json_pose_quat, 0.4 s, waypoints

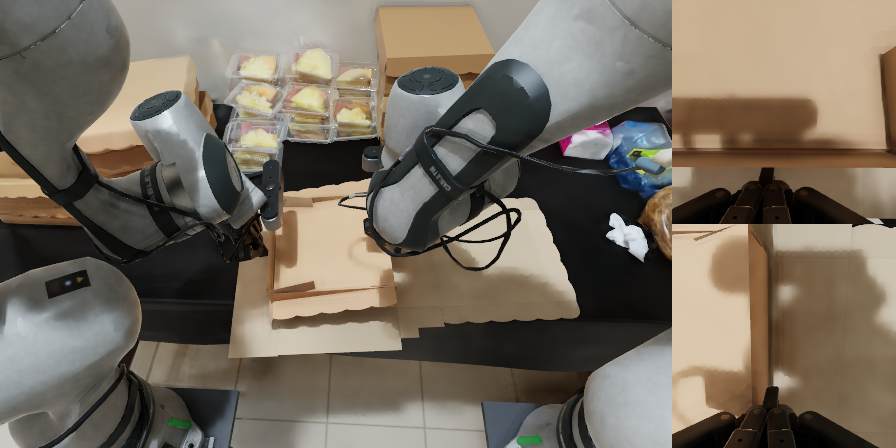R 315 -75 83, 0 1 -100, 10 -99 -1, 0. L 318 176 58, 2 -21 -98, -99 -10 0, 0. Camera -101 -5 724, 59 5 -81, 5 -100 -3
{"right": {"position": [0.315, -0.075, 0.083], "rotation": [0.004, -0.999, -0.050, 0.000], "gripper": 0.000}, "left": {"position": [0.318, 0.176, 0.058], "rotation": [0.071, 0.739, -0.666, 0.076], "gripper": 0.000}}

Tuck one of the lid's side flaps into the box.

{"right": {"position": [0.314, -0.078, 0.084], "rotation": [0.003, -0.999, -0.052, 0.000]}, "left": {"position": [0.318, 0.191, 0.044], "rotation": [0.072, 0.739, -0.666, 0.076]}}
